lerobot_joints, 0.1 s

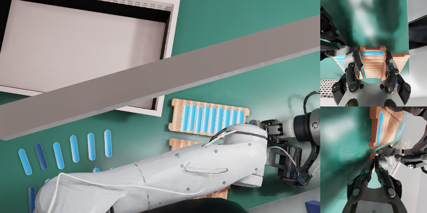R joints -75 -27 40 -82 -154 19 -44, 276 -240 21, 13 80 -59, 9 58 81, 0. L joints 32 -112 10 -55 44 -26 -65, 216 -197 25, -4 -11 -99, -93 37 0, 67. Camera 205 -17 1186, 15 -4 -99, -23 -97 0
{"right_j1.pos": -75.4, "right_j2.pos": -26.5, "right_j3.pos": 40.3, "right_j4.pos": -81.6, "right_j5.pos": -154.0, "right_j6.pos": 19.5, "right_j7.pos": -44.3, "right_grip.pos": 0, "left_j1.pos": 31.7, "left_j2.pos": -112.2, "left_j3.pos": 10.3, "left_j4.pos": -55.4, "left_j5.pos": 43.7, "left_j6.pos": -25.7, "left_j7.pos": -64.6, "left_grip.pos": 55}

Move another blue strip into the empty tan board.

{"right_j1.pos": -75.5, "right_j2.pos": -26.5, "right_j3.pos": 40.2, "right_j4.pos": -81.8, "right_j5.pos": -154.0, "right_j6.pos": 19.4, "right_j7.pos": -44.4, "right_grip.pos": 0, "left_j1.pos": 31.7, "left_j2.pos": -112.3, "left_j3.pos": 10.3, "left_j4.pos": -54.8, "left_j5.pos": 43.8, "left_j6.pos": -26.0, "left_j7.pos": -64.2, "left_grip.pos": 59}
